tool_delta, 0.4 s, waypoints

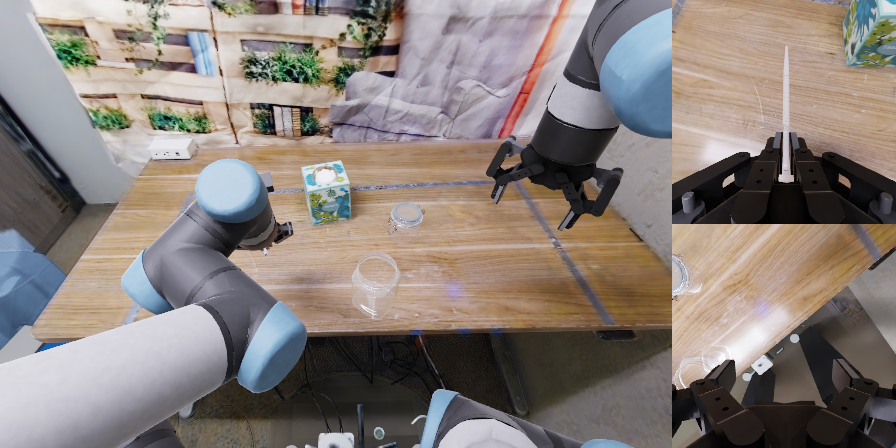R 278 334 341, 2 100 1, 77 -1 -64, 85. L -162 485 415, -12 88 46, 97 0 25, 6. Camera 647, -2 72 69, 100 3 0

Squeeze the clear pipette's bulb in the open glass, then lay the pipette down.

L450461614504519494494
